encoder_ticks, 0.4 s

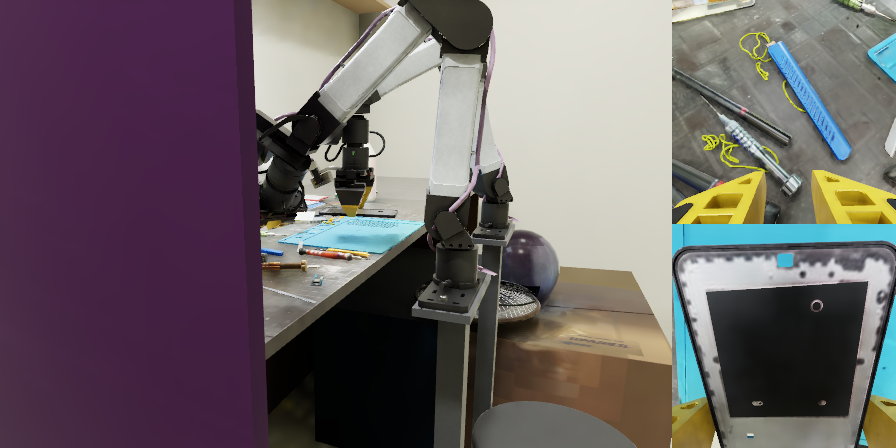R joints 40 108 81 -63 -1 28, 264 -3 71, 0 2 -100, 21 -98 -2, 73. L joints 15 86 41 -10 34 38, 351 227 74, 60 -42 -68, -57 -82 1, 23. Camera -134 961 250, 41 -89 -20, -91 -42 -1
2503,3273,2971,1333,2036,2365,73,2215,3025,2517,1931,2437,2483,23

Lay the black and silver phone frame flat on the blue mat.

2542,3337,2983,1370,2040,2556,63,2214,3025,2517,1931,2437,2483,24
